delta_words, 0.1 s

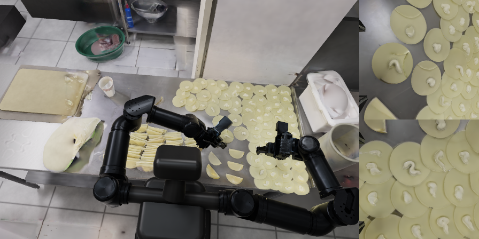R 468 1068 363, 3 99 10, 96 0 -27, 97. L 228 1086 460, 44 83 34, 63 -1 -78, 85. Camera 1148, 2 88 47, 100 -2 0

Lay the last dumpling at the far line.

R tipaway 0 open 1 L right 9 down 1 near 12 cw 3 close 3
